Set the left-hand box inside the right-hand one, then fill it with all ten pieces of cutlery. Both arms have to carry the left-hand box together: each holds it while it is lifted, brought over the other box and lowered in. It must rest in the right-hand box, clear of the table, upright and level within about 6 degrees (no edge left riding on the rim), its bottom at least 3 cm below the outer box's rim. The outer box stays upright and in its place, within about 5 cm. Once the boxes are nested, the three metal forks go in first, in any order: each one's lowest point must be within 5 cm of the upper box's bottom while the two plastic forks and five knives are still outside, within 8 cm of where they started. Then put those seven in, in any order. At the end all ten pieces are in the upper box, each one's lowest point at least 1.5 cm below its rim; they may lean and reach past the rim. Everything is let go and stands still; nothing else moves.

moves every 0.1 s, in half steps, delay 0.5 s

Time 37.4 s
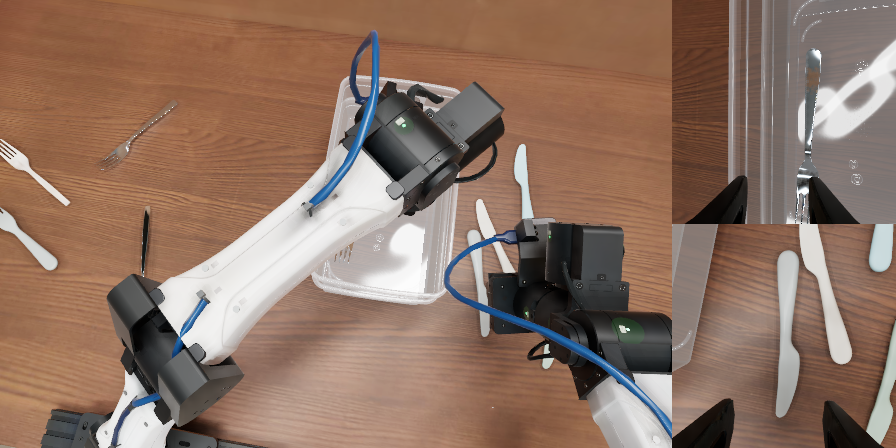C572 R556658279499593536600498506045 L503640311482590539596525487031

L373536446494498489500
L378548448495500495500
L378552449495498497500
L378552451498498498505
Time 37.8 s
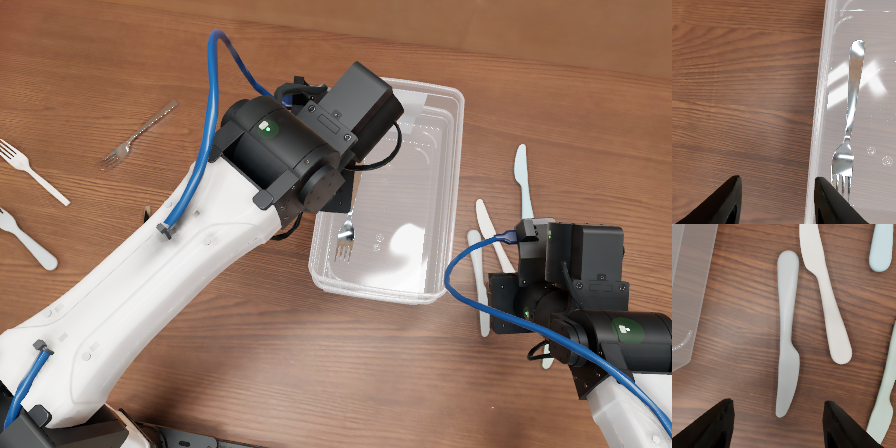C572 R556658279499593536600498506045 L482636307496592539600507495038

L379554453498500498505
L381554453498502498505
L385554454498502498500
L406546461497506496500
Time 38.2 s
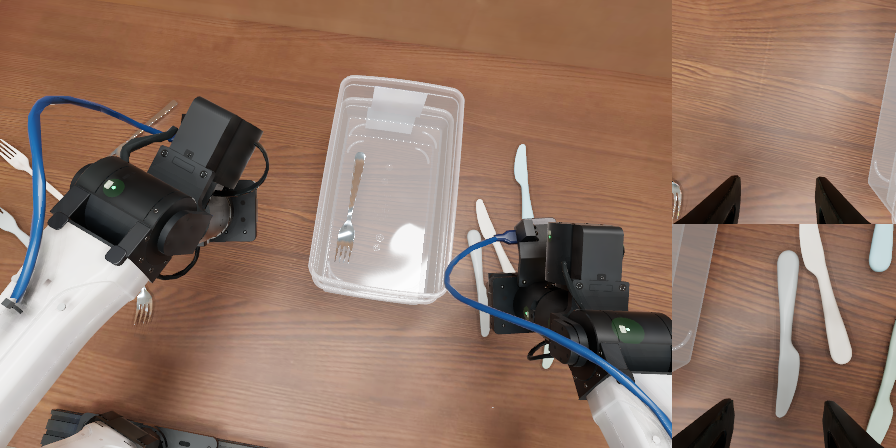C572 R556658279499593536600498506045 L458644298497593537600502502038

L424540468497508496500
L454526479499512496500
L474518488501514496500
L495506497501514496500
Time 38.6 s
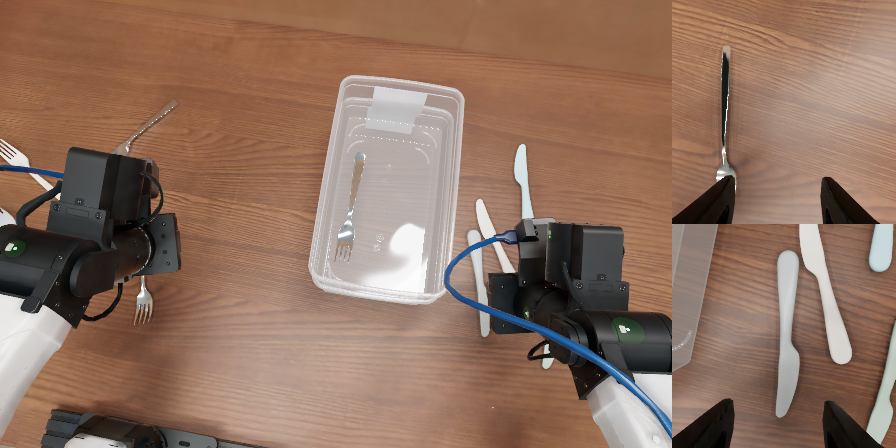C572 R556658279499593536600498506045 L434653291493593536599503512044

L506502499501510496500
L510500500501508496500
L508500501501506496500
L508500501
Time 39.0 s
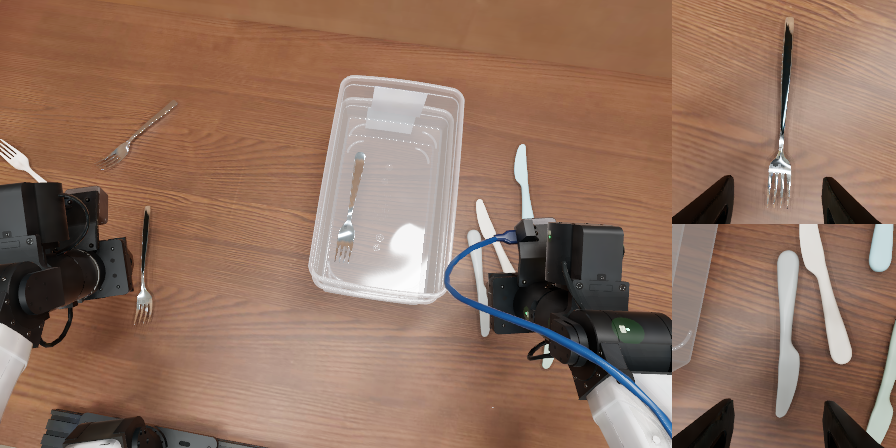C572 R556658279499593536600498506045 L421659286493593535599502513044

L506498501
L506498501
hold
hold
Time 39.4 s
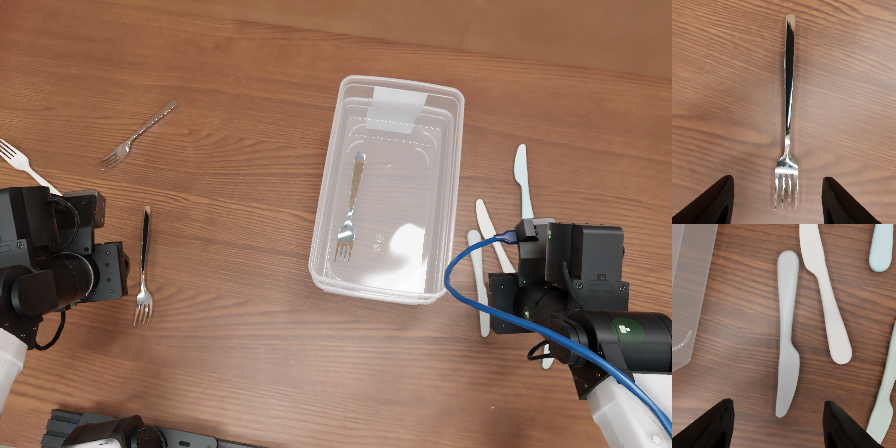C572 R556658279499593536600498506045 L421659286494593535599502510044

hold
hold
hold
L499520508
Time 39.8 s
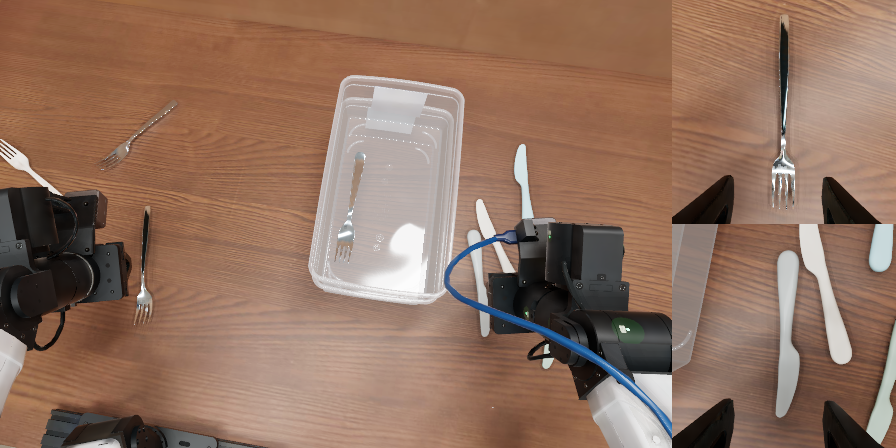C572 R556658279499593536600498506045 L422659286496593536600501509044

L500542514500498502500
L502588524
L503626530492494499500
L504634526488494498496
L503622516488494498500
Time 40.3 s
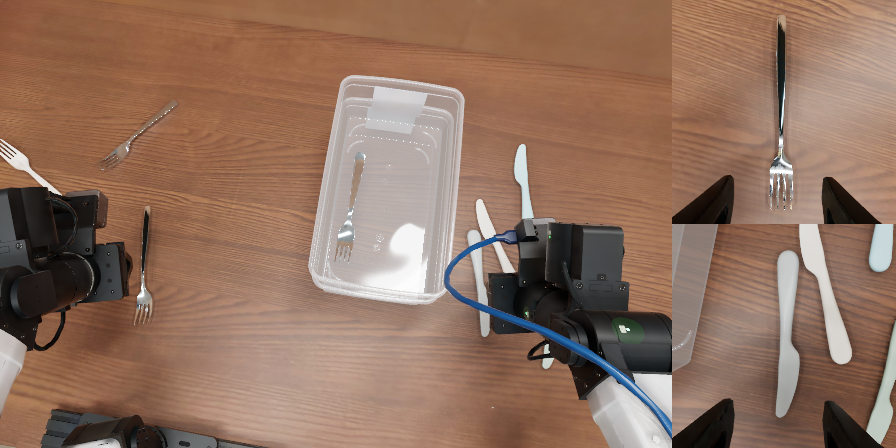C572 R556658279499593536600498506045 L422659287497593537600500508044

L500588510490494500500
L501564504492496501500
L502536498492496501500
L503522495494496501500
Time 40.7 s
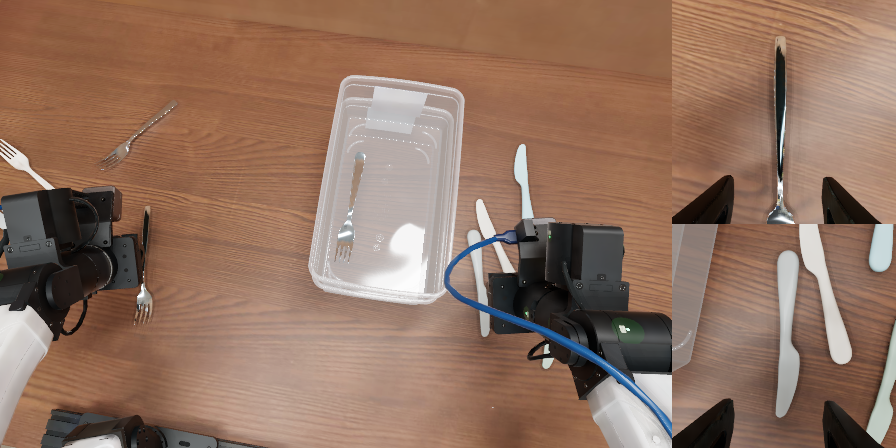C572 R556658279499593536600498506045 L422675294497592540600500509043

L501514496494496503500
L501512494494498503500
L501512494494498503500
L501512494
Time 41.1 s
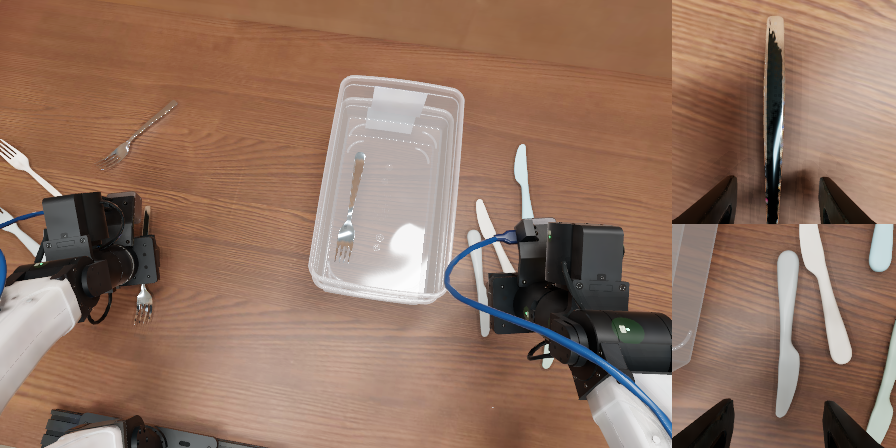C572 R556658279499593536600498506045 L422686296497592538600499509041

L499510494496496501460
L497506496498496500460
L498502498500498500483
L500502498500500500494
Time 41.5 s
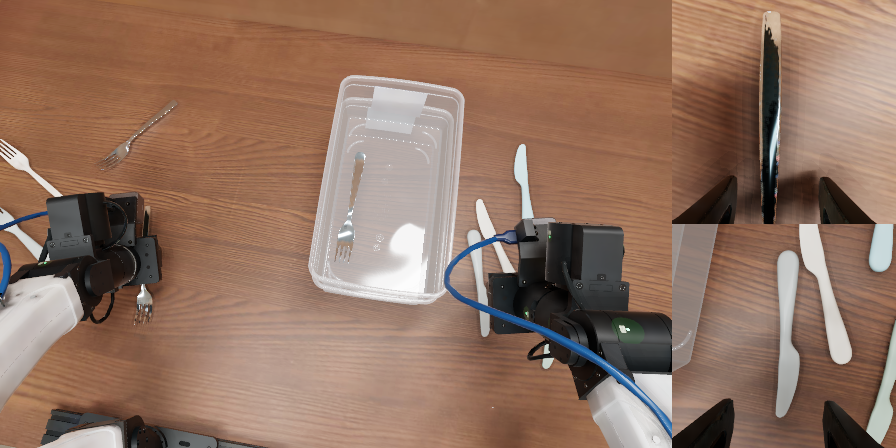C572 R556658279499593536600498506045 L422686296497593538600499509041

L500502498500500500494
L500502498500500500494
L502486498
L502470498
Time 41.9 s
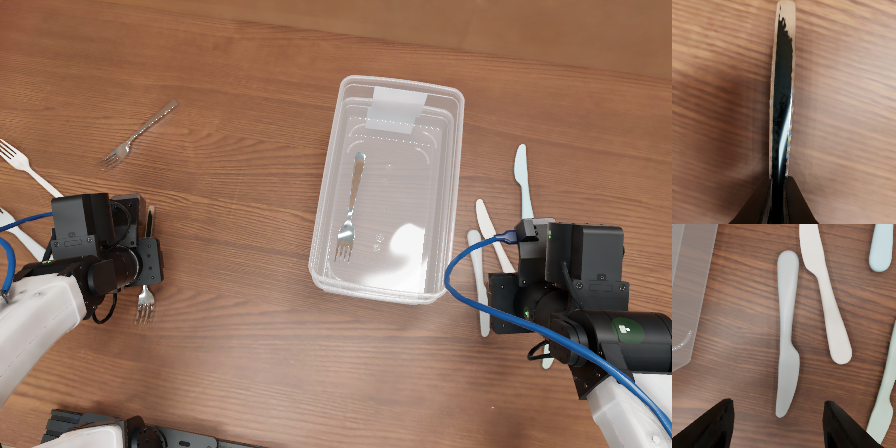C572 R556658279499593536600498506045 L422687296496593536599500511007

L515430506
L528390520
L553368548512500502494
L570360565519498503494
L571380559516494501494
L561398549514490500494
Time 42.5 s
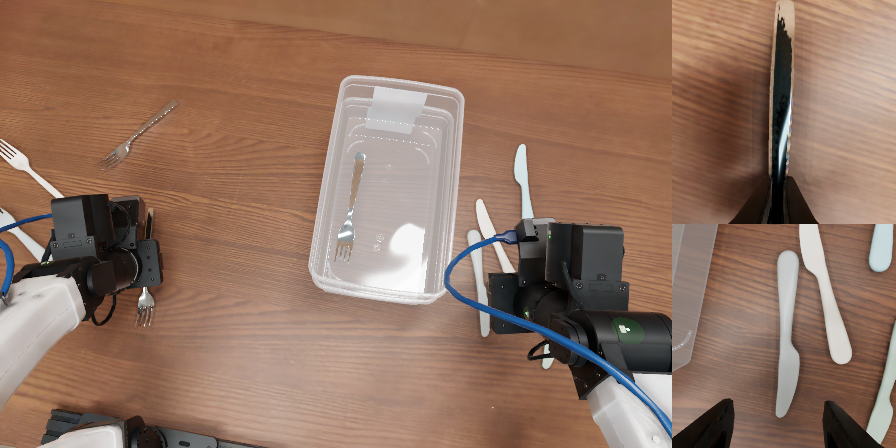C572 R556658279499593536600498506045 L423686292497595531599500511007

L541420538514490500494
L527440530512492500494
L512460520508492501494
L505470517506494501494
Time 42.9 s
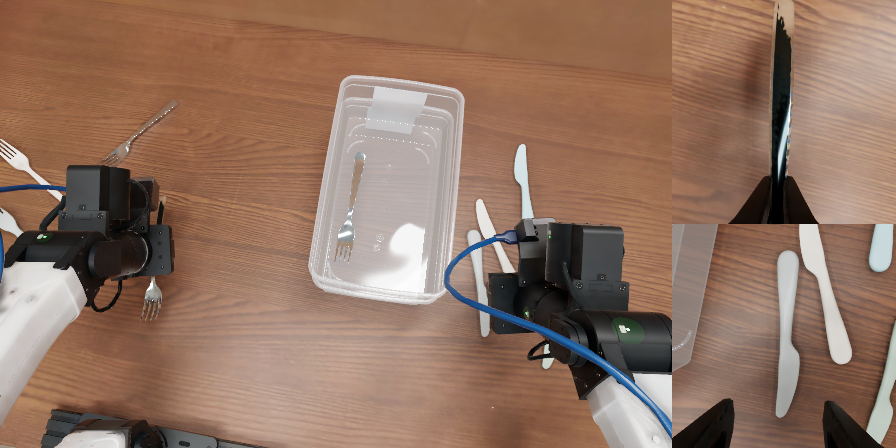C572 R556658279499593536600498506045 L434669297497595531600501506007

L501474516506496499494
L501474516506498499494
L501474516506500499494
L501474516506500499494
